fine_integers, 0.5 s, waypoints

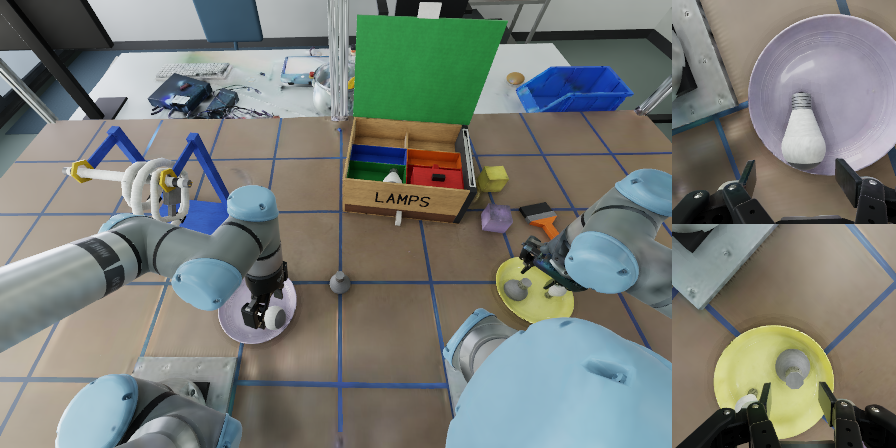R 280 -447 107, 0 0 -100, 70 71 0, 50. L 204 163 90, -26 8 -96, 91 -32 -27, 77. Camera 1 -5 750, 55 3 -83, 1 -100 -2
28018,-44733,10675,11911,29066,79,4984,20425,16293,9036,-23808,-16836,2440,7699

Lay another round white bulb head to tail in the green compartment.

28027,-44745,10679,11929,29057,80,5008,20560,16225,3959,-23811,-16816,2443,7648
